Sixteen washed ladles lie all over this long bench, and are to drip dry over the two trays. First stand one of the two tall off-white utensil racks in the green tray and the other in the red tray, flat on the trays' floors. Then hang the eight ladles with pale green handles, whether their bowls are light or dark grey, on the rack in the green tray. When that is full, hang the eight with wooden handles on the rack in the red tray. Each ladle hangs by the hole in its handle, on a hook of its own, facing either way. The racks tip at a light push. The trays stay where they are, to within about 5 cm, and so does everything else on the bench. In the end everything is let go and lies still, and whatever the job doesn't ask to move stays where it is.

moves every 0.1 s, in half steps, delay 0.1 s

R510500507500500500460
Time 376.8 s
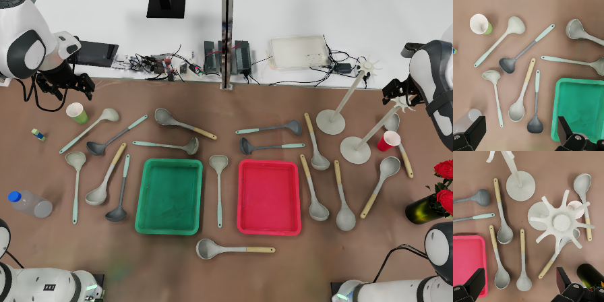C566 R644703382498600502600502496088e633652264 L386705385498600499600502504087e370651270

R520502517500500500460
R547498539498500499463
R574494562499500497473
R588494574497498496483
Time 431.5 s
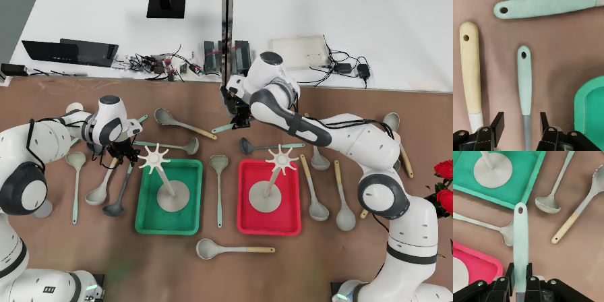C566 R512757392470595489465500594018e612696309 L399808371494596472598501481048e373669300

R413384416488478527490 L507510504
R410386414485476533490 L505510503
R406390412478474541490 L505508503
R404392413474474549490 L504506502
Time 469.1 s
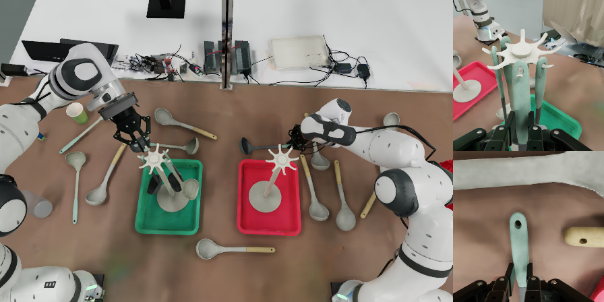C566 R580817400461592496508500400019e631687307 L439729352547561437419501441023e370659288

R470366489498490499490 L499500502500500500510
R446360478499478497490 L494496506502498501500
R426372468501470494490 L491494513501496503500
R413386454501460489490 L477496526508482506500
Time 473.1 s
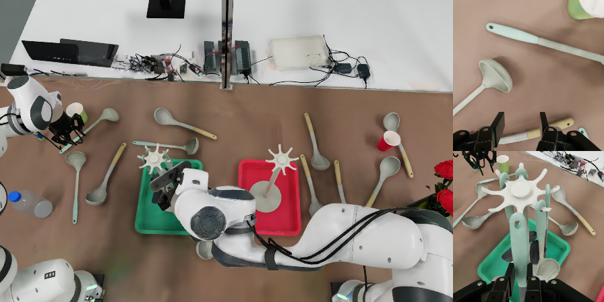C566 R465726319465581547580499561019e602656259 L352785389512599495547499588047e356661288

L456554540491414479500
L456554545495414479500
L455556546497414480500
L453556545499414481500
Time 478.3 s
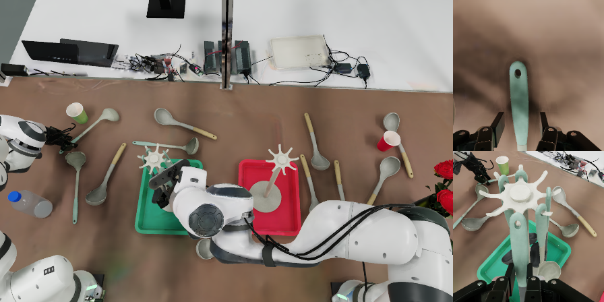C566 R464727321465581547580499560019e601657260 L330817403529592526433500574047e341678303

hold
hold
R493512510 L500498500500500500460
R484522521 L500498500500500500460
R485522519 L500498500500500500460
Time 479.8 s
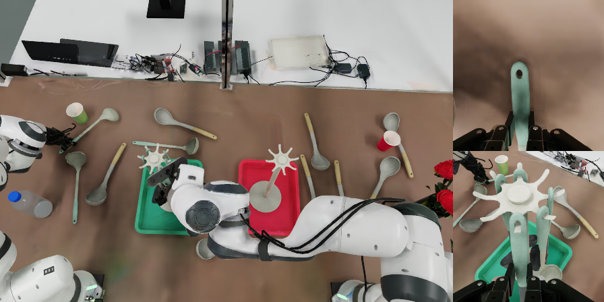C566 R462730324465581547580499560019e599659263 L330817403529592526433500574019e341677303

R500500500500500500518 L504444497497506501490
R500500500500500500518 L514416487495524504490
R500500500500500500511 L525396475491540509490
R505496498 L536400458485560515490
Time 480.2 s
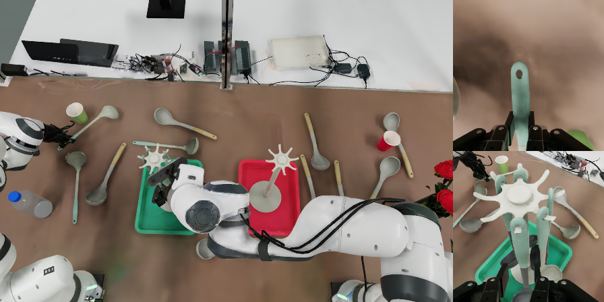C566 R462730324465581547580499560036e599659263 L331810404529592525436499577019e342674301

R509494496 L541408447485572519490
R530494500495502497500 L545428436485580524490
R551494502492504494500 L545444431487582525490
R601510524482510486500 L546448422488584527490
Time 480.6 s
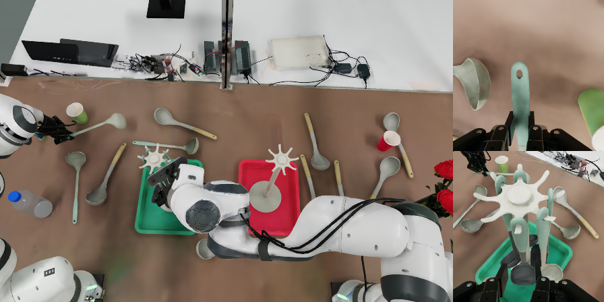C566 R462729324465581547580500560037e600659263 L338796399528595512467498594019e348667295

R645528543475514480500 L547446416490584528490
R671544566470518475513 L548434410494584528490
R681556578468518474513 L551424405497582528490
R674562585469516477511 L554418397499582527490
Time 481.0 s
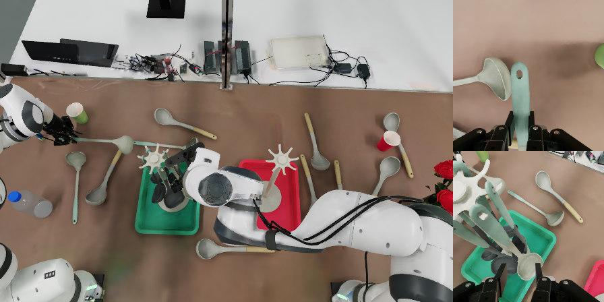C566 R478732333474588540585501552043e604657262 L347789391518598501510497599019e354661289

R663564589470516480500 L557414392501582528490
R654564593471514482500 L561414390504584527490
R646562596470514484500 L563412389507584526490
R637564595469512486500 L567412391509584525490
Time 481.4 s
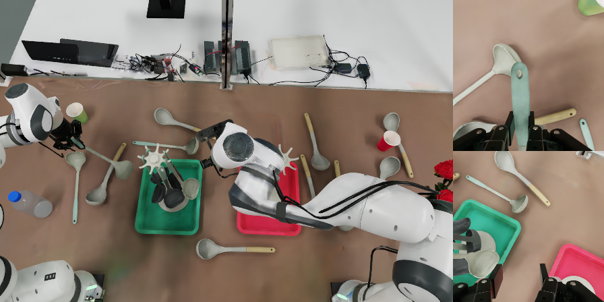C566 R502741351487594531590499543050e609656266 L359777379507600499550497586019e363653274

R630564596466510487500 L570412392512582524490
R626564596464510490500 L573412396515582524490
R622564594464510492500 L576412400516582522490
R623568592463510494500 L580412404519582519490
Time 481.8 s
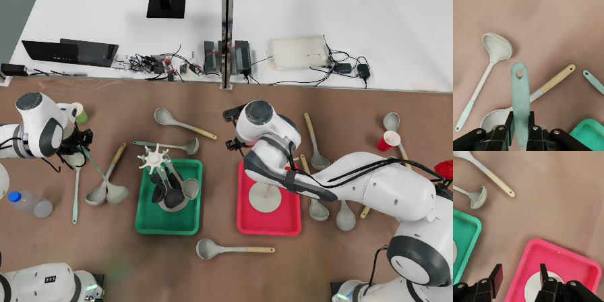C566 R525750368497598520594496535050e612660274 L372765367499600506582497557019e370649254

R623568588462510496500 L585412404521582516490
R621572584463508496500 L592412404521582511490
R619574583466508500500 L599412403524580506490
R618578581470508502500 L602412402524580501490
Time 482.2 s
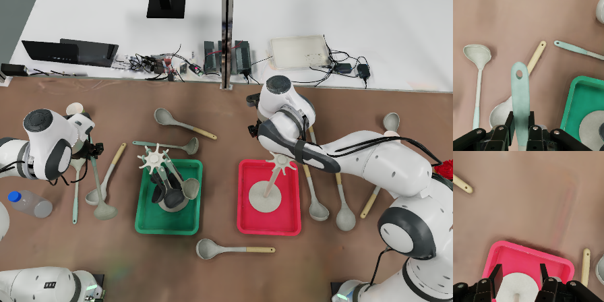C566 R547761384503600506596495527050e615667287 L387753355497598518599500517019e373650230

R616580580471508503500 L603412400525580500490
R615584577475508505500 L603414400525580495490
R614586579478508507500 L603416400524580493490
R615590577483508507500 L601420399522580489490
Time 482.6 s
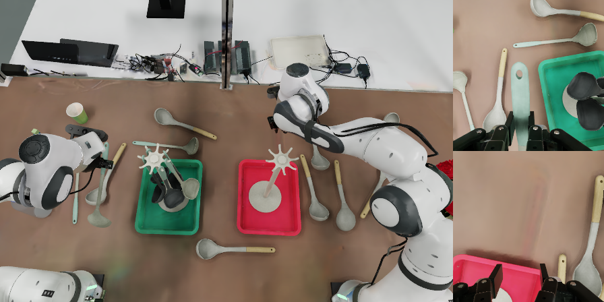C566 R568774398506600496598495521050e619677298 L404740343507595531597501475019e366657209

R618590576485508508500e524592567 L601422399521582486490
R618592576486508506500 L595430406519578485490
R618592576487508507500 L591438413516574483490
R608590570488508510500 L574458433510558485490
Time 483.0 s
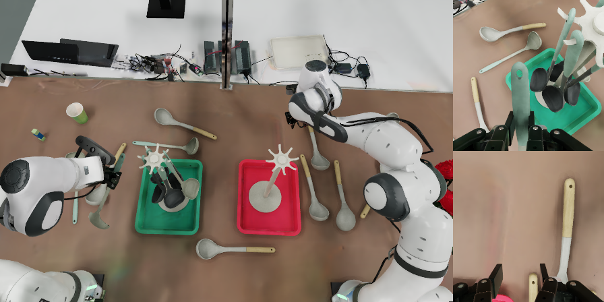C566 R589789410507599491599495515050e623689307 L420729331527589537579502439019e351665198

R600588567490508511500 L562472451507546488490
R577576552492506511500 L544488472502530492490
R554564540492504511500 L533496488501518494490
R525546525492502511500 L523500499500510496490
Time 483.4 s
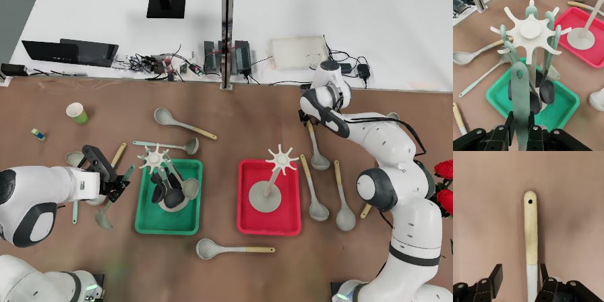C566 R606802420507599489599494511050e626703314 L428725323539586534563502422019e341669198

R508530515494500511500 L517500502499506497490
R496516507494498511500 L514498503
R493506501494498511500 L514496503
R491498495495498509500 L514496503
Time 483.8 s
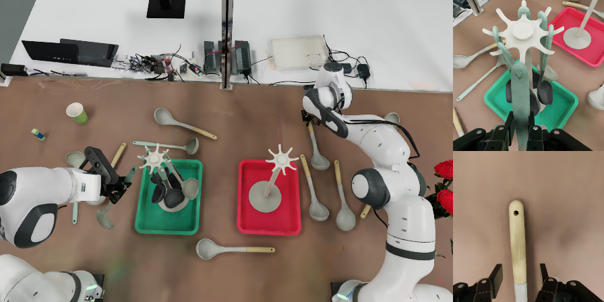C566 R610808423506599488599495509050e627712317 L429726323540585533561502421019e340669198

R490496493495498509500 L513496505
R491496491494498508500 L512496504
R491496491494498508500 L509496505
R493498492495498509500 L507494504
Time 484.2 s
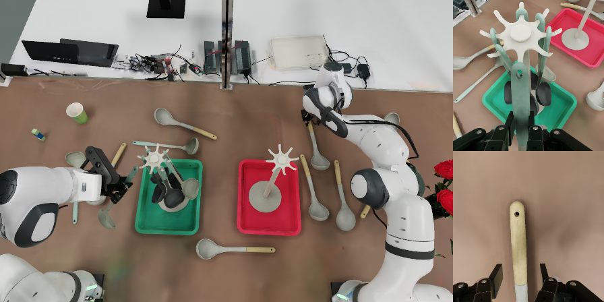C566 R609808423505599487599496510050e626713317 L430726323541585532560501420019e339669199

R496500495497498505500 L504494505
R497502496 L501494503
hold
hold
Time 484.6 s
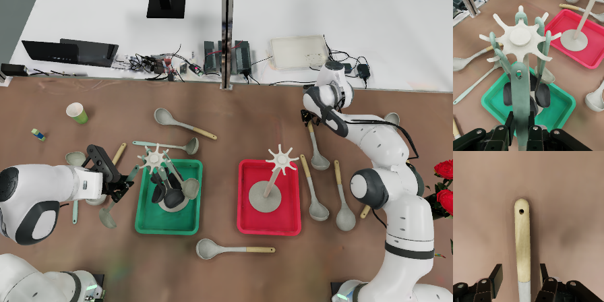C566 R608808423503599486599499511050e626713317 L431725323542585532560501420019e339668201

hold
L496502498
L496502498
L496502498
L496502498
L496502498
L496502498
L502506501
L506512506
L507512508
L509514509
L509510509
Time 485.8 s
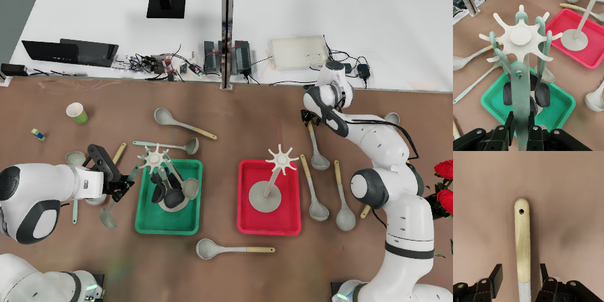C566 R608808423502599486599500511050e627714317 L431726323542585531560500420019e339667201

L509504509
L508502506
L508500506
L507500504
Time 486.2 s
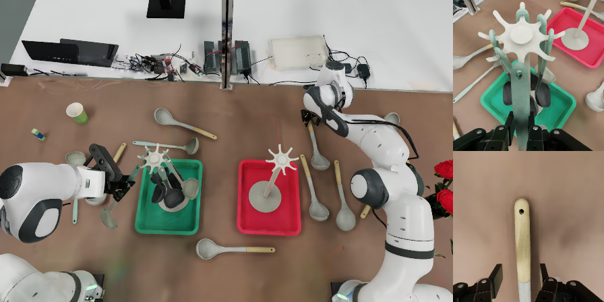C566 R608808423502599486599500511050e627714317 L431727324541586531560500420019e340666202

L505502503
L504502500
L503502499
hold
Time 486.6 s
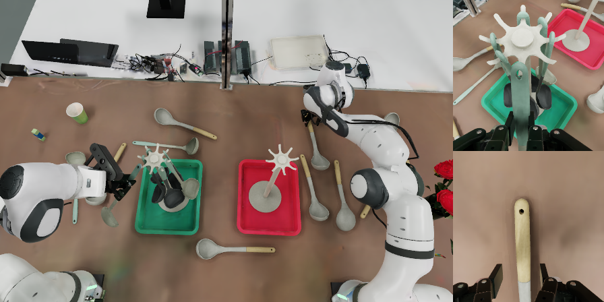C566 R608808423502599486599500511050e627714317 L432727325541585532560501420019e340666203

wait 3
L511512506
L521524516
L519524515
L515518510
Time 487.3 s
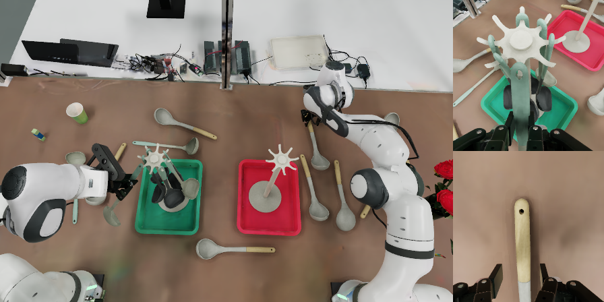C566 R608808423502599486599500511050e627714317 L433728326542585533560501420019e341665204

L506510506
L504502502
hold
hold
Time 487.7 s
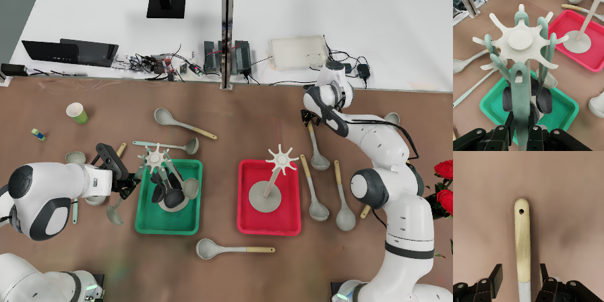C566 R608808423502599486599500511050e627714317 L435729327542585533560501420019e342663206

L500502500498500499517
L500502500498500499517
L500502500497500501517
L499500502500500500509
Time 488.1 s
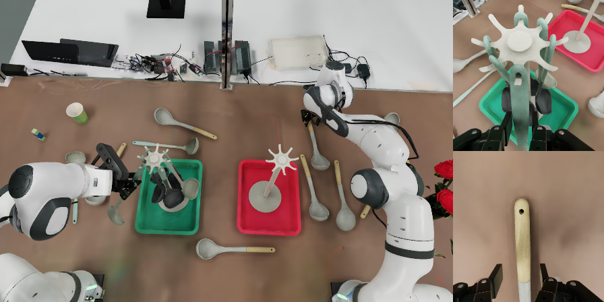C566 R608808423502599486599500511050e627714317 L435730327542585532560500420032e342663206

hold
L499496502
L499494502
L499496502
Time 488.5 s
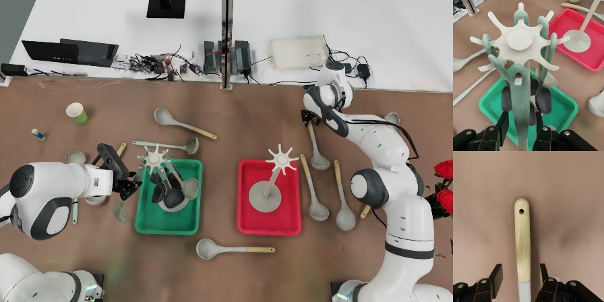C566 R608808423502599486599500511050e627714317 L435730327542585532560500420037e342663206

L499496502
hold
hold
hold
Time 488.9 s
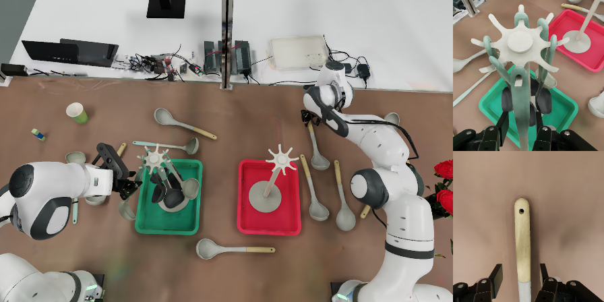C566 R608808422502599486599500511050e627714317 L435730327542585532560500420037e342663206

hold
L493494496499498502500
L487488495
L467486494494486506500
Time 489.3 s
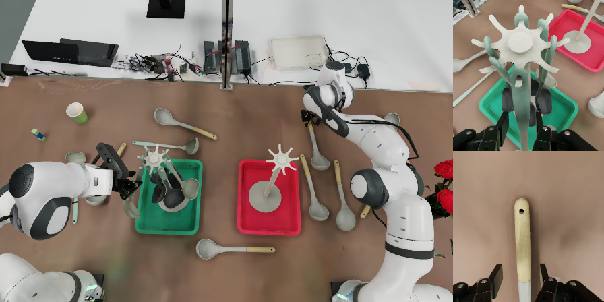C566 R608808422502599486599499511050e627714317 L435729327542585532560500420037e342663206

L447488493489474512500
L422506502480454521500
L405520513476438528500
L402540532472428531511
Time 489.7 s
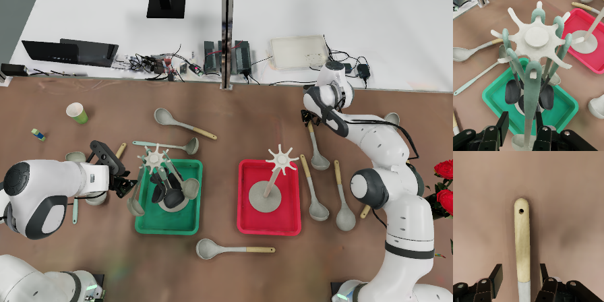C566 R608808422502599486599499511050e627714317 L430728327536588532570497429037e346664203

L408554546469424529511
L421570564466420525508
L435580576464420522500
L448588586464420517500
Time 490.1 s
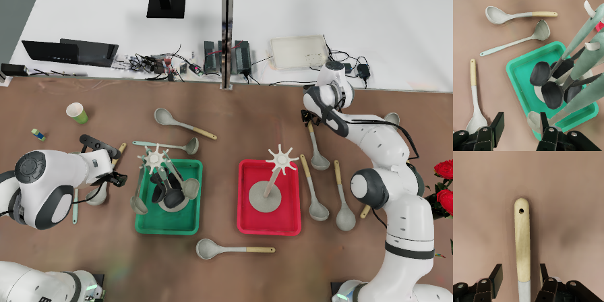C566 R608808422502599486599499511050e627713317 L417735333516594530592497460048e359660204

L459592589461420513500
L468596590460422511500
L476598589458422507500
L484602586458424503500
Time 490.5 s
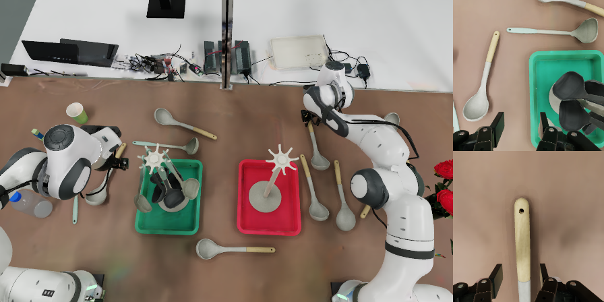C566 R608808422502599486599499511050e627713317 L411748345503598517600497500048e371652224

L486602586455424499500
L493604587455424494500
L496604588457424491500
L503606597459426487500
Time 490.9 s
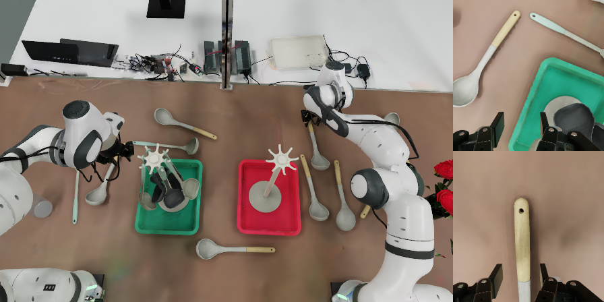C566 R608808422502599486599499511050e627713317 L410763356505600499592496539048e374649251

L507606601461426484500
L516604610464424479500
L522604616466424475500
L527604625471424473500
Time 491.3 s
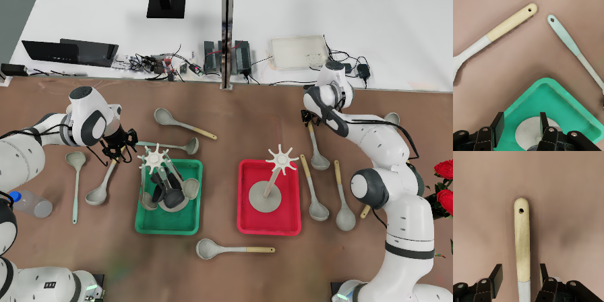C566 R608808422502599486599499511050e627713317 L411779370517598486570498571048e371655278

L528606630476422472500
L529604629481426472500
L529600621485428472500
L523588603490442477500
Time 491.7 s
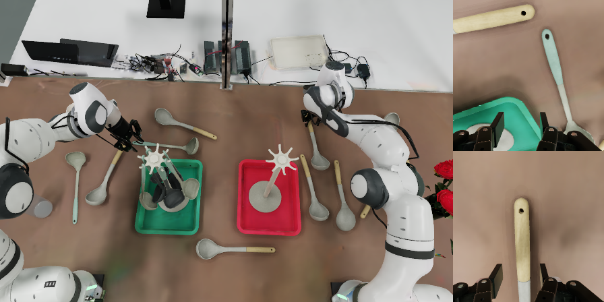C566 R608808422502599486599499511050e627713317 L415794388537592486538499593048e367667298

L519576585492452480500
L512554558495468488500
L510538541496478491500
L506520528498488495500
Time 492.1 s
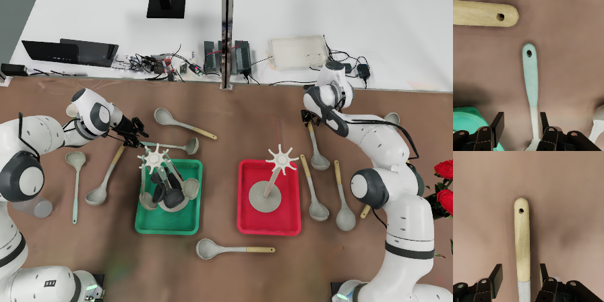C566 R608808422502599486599499511050e627713317 L417806398548588492516500599048e365677308

L504508518499492497500
L502502513
L502498510
L501498507
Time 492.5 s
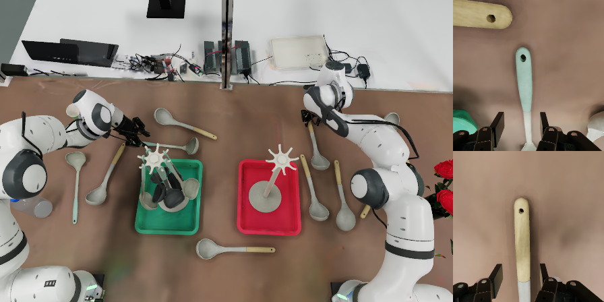C566 R608808422502599486599499511050e627713317 L418808400549587493513501599048e365679311

L502498505
L502498505
L502498505
hold
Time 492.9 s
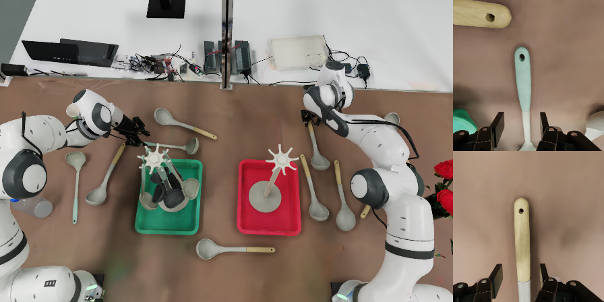C566 R608808422502599486599499511050e627713317 L418808401549587494512501599048e365679311

hold
hold
hold
hold
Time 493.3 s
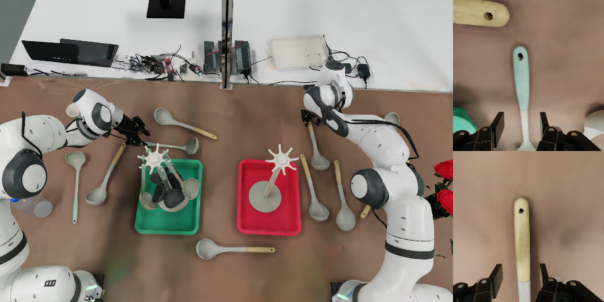C566 R608808422502599486599499511050e627713317 L418808401549587494511501599048e364680311

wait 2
L497516501
L496532503
L496542503
L498548504
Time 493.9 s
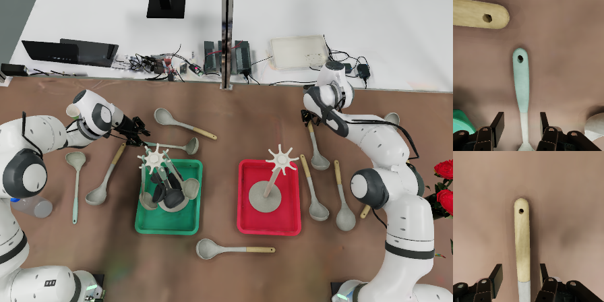C566 R608808422502599486599499511050e627713317 L418810401549587494510501599048e364681311

L498540504
L500532504
L499520502
L499510497504506500500
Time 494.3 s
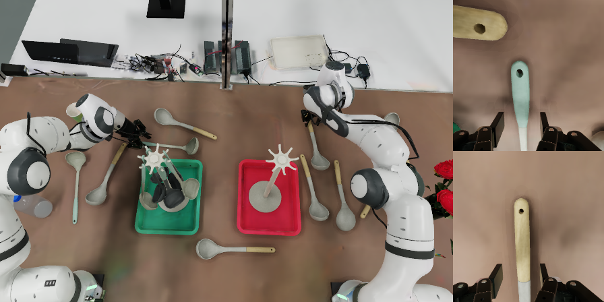C566 R608808422502599486599499511050e627713317 L418816401550587494509502600048e364684314

L499504497504506500500
L499502497504506500500
L497500496
L497502496
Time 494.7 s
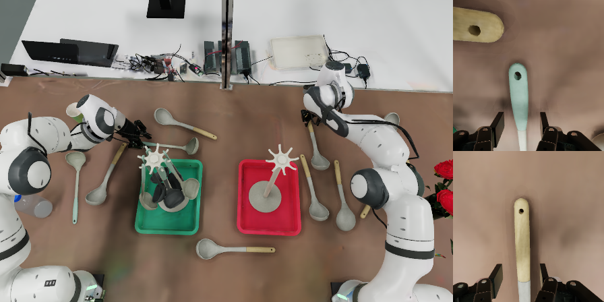C566 R608808422502599486599499511050e627713317 L418816402550587494509501600048e364685314

L497502496
L497502496
L498502495
L498502495
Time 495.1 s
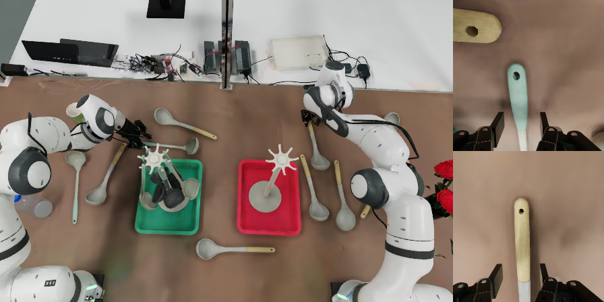C566 R608808422502599486599499511050e627713317 L418817402550587494511500599048e364685314

L498500495
L498500495
L497500496
L497498496
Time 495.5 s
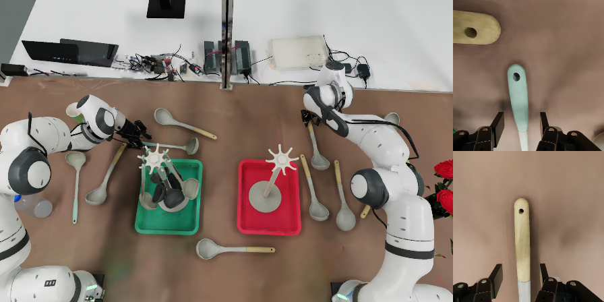C566 R608808422502599486599499511050e627713317 L418817401550587494512500599048e364685314

hold
L498496499
L498496499
L498496499499500502460
L498498499499500502460
L498498499499500502460
L498498499499500502465
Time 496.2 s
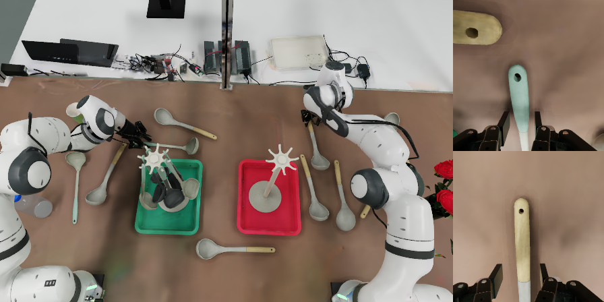C566 R608808422502599486599499511050e627713317 L418817401550587494512500599029e364685314

L498496499499500502476
L499498497499500502481
L501498498497500501481
L502498496497500501481
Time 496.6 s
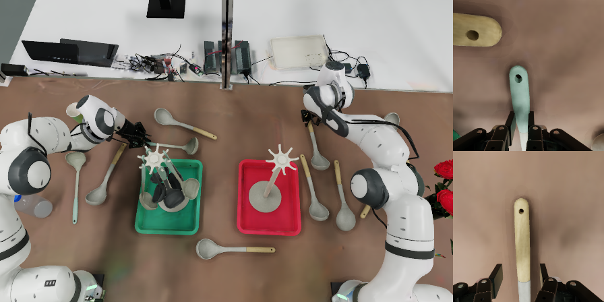C566 R608808422502599486599499511050e627713317 L417817401549587494512500599019e364685314

L502498496
L502498496
hold
hold
